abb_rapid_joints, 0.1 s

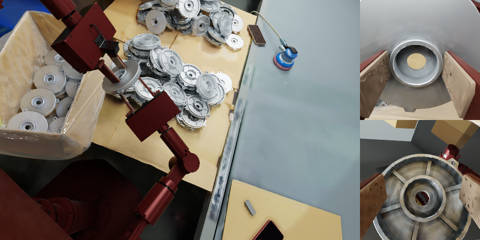R joints 120 -108 -79 -56 86 85 57, 417 33 279, 11 95 30, -88 23 -41, 61. L joints 3 75 -22 -105 -81 76 -27, 405 69 326, 19 -56 -80, -90 -43 9, 43. Camera 199 -193 759, 44 11 -89, 60 -77 20
T_ROB_R: MoveAbsJ [119.7,-108.3,-78.6,-56.5,86.5,84.7,56.8], vmax, fine, tool0;
T_ROB_R: g_MoveTo 61.5;
T_ROB_L: MoveAbsJ [3.3,75.4,-21.8,-105.2,-80.7,76.5,-27.2], vmax, fine, tool0;
T_ROB_L: g_MoveTo 42.7;

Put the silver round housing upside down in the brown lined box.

T_ROB_R: g_MoveTo 61.8;
T_ROB_L: MoveAbsJ [3.0,74.8,-22.2,-105.8,-80.9,76.5,-27.4], vmax, fine, tool0;
T_ROB_L: g_MoveTo 0.0;
